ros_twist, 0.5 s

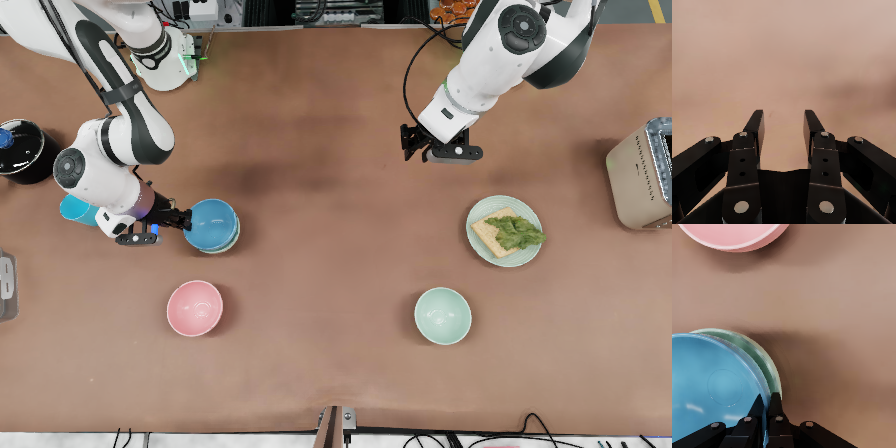R 538 -371 86, -1 22 -98, 0 -98 -22, 6. L 445 187 289, 0 -23 -97, 2 -97 23, 36. Camera 854 31 1052, -32 -2 -95, -1 100 -2

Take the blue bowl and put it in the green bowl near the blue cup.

right_twist: {linear: {x: 0.000, y: -0.001, z: -0.001}, angular: {x: 0.00, y: 0.00, z: 0.00}}
right_gripper: {position: 0.000}
left_twist: {linear: {x: 0.000, y: 0.000, z: 0.000}, angular: {x: 0.00, y: 0.00, z: 0.00}}
left_gripper: {position: 0.035}
